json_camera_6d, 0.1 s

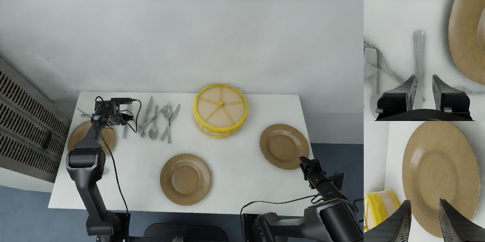R 507 173 891, -8 -49 87, 24 84 49, 28. L -294 7 1046, 1 27 96, -100 1 0, 25. Camera 990, -2 -43 -90
{"right": {"position": [0.507, 0.173, 0.891], "rotation": [0.969, -0.242, -0.051, 0.235, 0.838, 0.492], "gripper": 0.028}, "left": {"position": [-0.294, 0.007, 1.046], "rotation": [0.010, 0.962, -0.274, -1.000, 0.011, 0.003], "gripper": 0.025}}

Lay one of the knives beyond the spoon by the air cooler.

{"right": {"position": [0.507, 0.173, 0.891], "rotation": [0.969, -0.243, -0.050, 0.236, 0.838, 0.492], "gripper": 0.028}, "left": {"position": [-0.287, 0.002, 1.046], "rotation": [-0.006, 0.966, -0.259, -1.000, -0.001, 0.019], "gripper": 0.026}}
